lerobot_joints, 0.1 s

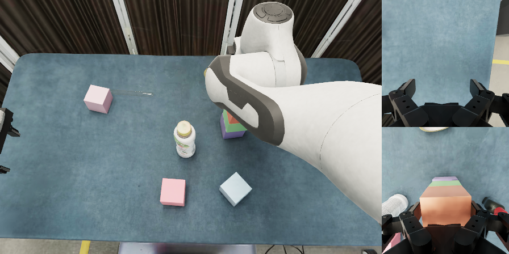R joints 6 13 3 -119 -1 130 -45, 571 -163 194, -1 0 -100, 15 -99 0, 73. L joints 8 -18 16 -145 6 128 64, 387 430 246, -1 0 -100, -100 -1 1, 85. Camera 206 -26 869, 38 1 -92, 2 -100 0
{"right_j1.pos": 5.6, "right_j2.pos": 12.8, "right_j3.pos": 2.8, "right_j4.pos": -118.5, "right_j5.pos": -0.7, "right_j6.pos": 130.3, "right_j7.pos": -44.5, "right_grip.pos": 86, "left_j1.pos": 7.9, "left_j2.pos": -17.5, "left_j3.pos": 16.1, "left_j4.pos": -145.1, "left_j5.pos": 6.4, "left_j6.pos": 127.7, "left_j7.pos": 64.5, "left_grip.pos": 100}

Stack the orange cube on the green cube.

{"right_j1.pos": 5.5, "right_j2.pos": 12.1, "right_j3.pos": 2.8, "right_j4.pos": -117.0, "right_j5.pos": -0.6, "right_j6.pos": 127.7, "right_j7.pos": -45.1, "right_grip.pos": 100, "left_j1.pos": 7.3, "left_j2.pos": -14.7, "left_j3.pos": 15.4, "left_j4.pos": -144.2, "left_j5.pos": 5.2, "left_j6.pos": 130.0, "left_j7.pos": 62.8, "left_grip.pos": 100}
